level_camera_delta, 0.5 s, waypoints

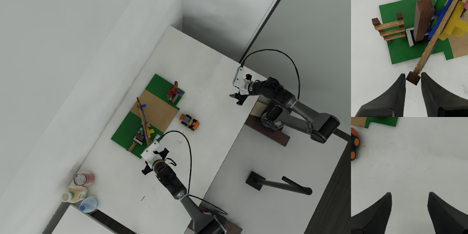R 276 1281 338, -44 88 18, 37 0 93, 46. L -109 1306 40, -34 87 36, 72 0 69, 19. Camera 1440, 0 99 17, 100 0 0

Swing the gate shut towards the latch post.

R500500500500500500501 L463496492500519500497
